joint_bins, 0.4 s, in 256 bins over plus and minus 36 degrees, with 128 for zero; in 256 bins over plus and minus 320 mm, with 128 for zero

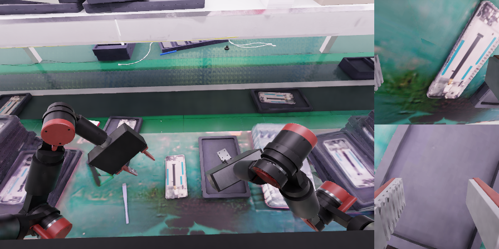R joints 136 -100 -129 -113 8 130 21, 368 -104 100, 48 6 -88, 39 -91 14, 42. L joints -112 -89 125 -123 -38 117 -90, 397 165 81, 1 -44 -90, 50 -78 39, 70. Torso joints 485. Base. Head 0 50. Camera 106 1 627, 65 1 -76, -2 -100 -3

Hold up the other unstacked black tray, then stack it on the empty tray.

128 128 128 128 128 128 128 152 114 146 128 142 133 149 47 254 128 128 128 128 128 128
